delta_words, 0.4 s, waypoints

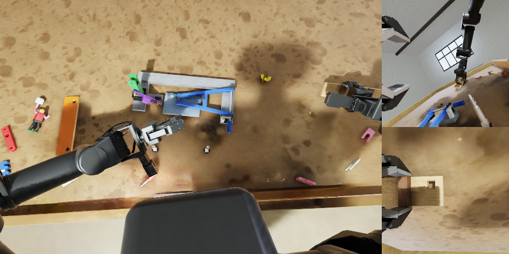R 600 806 402, 11 75 66, 10 -66 74, 56. L -27 646 227, 93 -13 33, -6 86 50, 79. Camera 848, 0 95 31, 100 0 0

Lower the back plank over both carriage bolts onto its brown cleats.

R left 118 up 39 near 40 tipaway 5 ccw 24 tipleft 4 close 14 L up 1 tipaway 0 open 1
